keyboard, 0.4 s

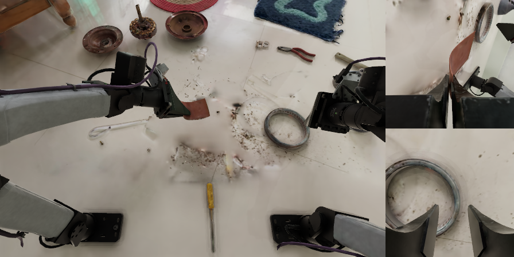R 383 485 242, 12 82 56, 98 0 -21, 41. L -24 467 271, 80 55 23, 56 -83 1, 3. Camera 551, 0 91 41, 100 0 0

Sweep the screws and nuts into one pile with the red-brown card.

R> x1 L> a1 r22 s1 i12 e9 j3 x3
